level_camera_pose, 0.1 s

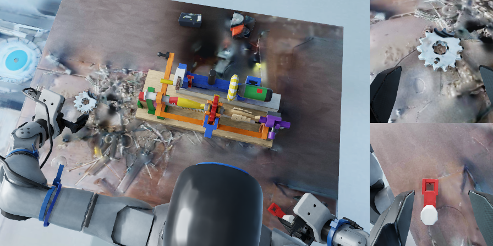R 238 803 56, -51 74 44, 64 -2 77, 56. L -285 816 303, 33 66 68, 91 -2 -42, 78. Camera 859, 0 95 31, 100 0 0
R559701264449574544564498577056 L429704326533566568591498458078

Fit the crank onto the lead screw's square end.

R559703261452576543566499575056 L429704326533566568591498458079
